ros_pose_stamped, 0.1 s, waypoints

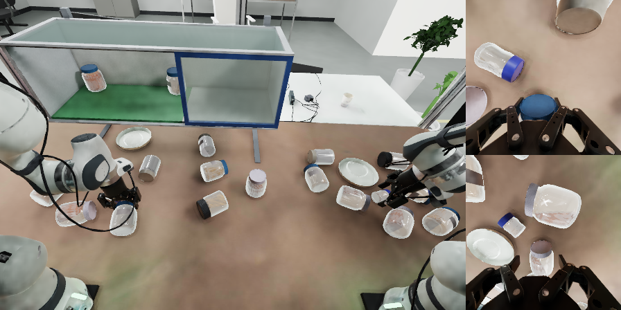R 367 -561 112, 16 29 -94, -91 41 -3, 88. L 322 442 32, -10 -10 -99, 21 -97 8, 73. Camera -144 34 822, 71 -1 -71, 2 -100 3
right_pose: {position: {x: 0.3669, y: -0.5612, z: 0.1120}, orientation: {x: -0.539, y: 0.825, z: 0.077, w: 0.150}}
right_gripper: {position: 0.0878}
left_pose: {position: {x: 0.3217, y: 0.4424, z: 0.0323}, orientation: {x: 0.992, y: 0.106, z: -0.055, w: 0.046}}
left_gripper: {position: 0.0731}

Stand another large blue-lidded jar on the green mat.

right_pose: {position: {x: 0.3669, y: -0.5609, z: 0.1119}, orientation: {x: -0.539, y: 0.825, z: 0.076, w: 0.153}}
left_pose: {position: {x: 0.3231, y: 0.4422, z: 0.0436}, orientation: {x: 0.992, y: 0.105, z: -0.057, w: 0.047}}
left_gripper: {position: 0.0617}
